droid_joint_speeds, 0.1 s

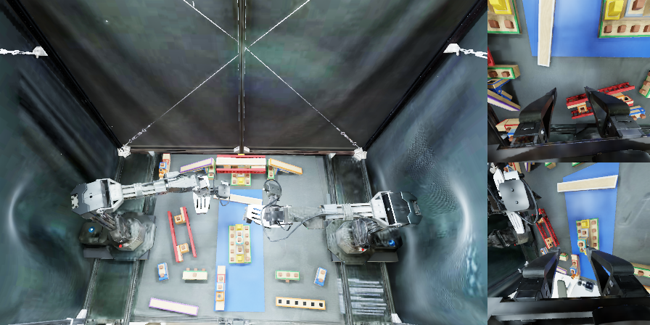R joints 1 -7 13 -14 55 107, 22 -39 240, 19 48 -86, -10 -86 -50, 45. L joints 21 0 24 -1 61 17, 127 150 114, 1 -8 -100, -100 -7 -1, 52. Camera -248 -11 1233, 45 0 -89, 1 -100 1

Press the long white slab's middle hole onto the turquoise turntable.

[0.00, 0.00, 0.00, 0.00, 0.00, 0.00, 0.32, 0.00, 0.93, -1.15, 0.02, 0.41, 0.37, 0.21]
